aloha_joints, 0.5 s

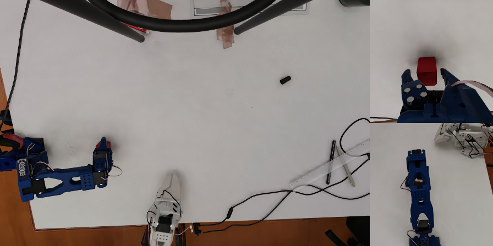R joints -2 32 -17 90 85, 208 17 27, -25 -1 -97, -9 -99 3, 49. Camera 448 295 758, 0 -26 -97, 100 -1 0
[-0.043, 0.558, -0.299, 1.563, 1.477, 0.43]

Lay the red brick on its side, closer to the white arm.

[-0.065, 0.568, -0.286, 1.540, 1.474, 0.27]
